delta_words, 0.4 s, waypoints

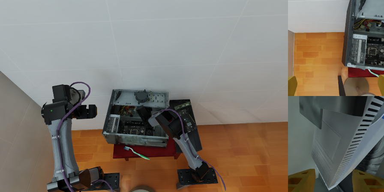R 18 1056 594, 10 61 79, 9 78 -62, 38. L -310 680 377, 0 88 48, 100 -2 3, 93. Camera 1108, -1 82 57, 100 2 0

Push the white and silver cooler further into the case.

R right 20 up 3 away 14 tipaway 3 cw 5 tipright 3 open 1 L right 0
